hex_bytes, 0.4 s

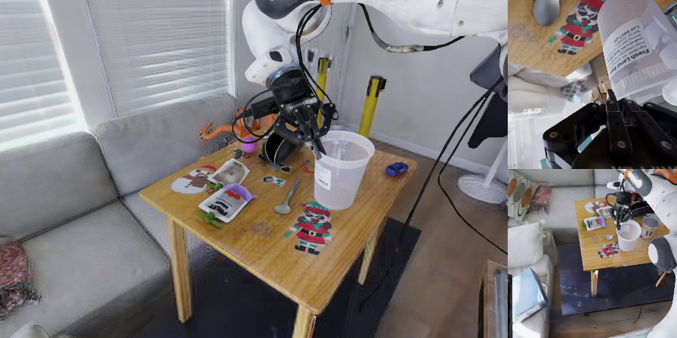R 127 266 495, 35 66 -66, 94 -27 23, 6. Camera 429, 0 52 85, 100 -1 0

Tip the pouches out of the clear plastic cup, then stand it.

8AB7D286A7CB7767E1FFF
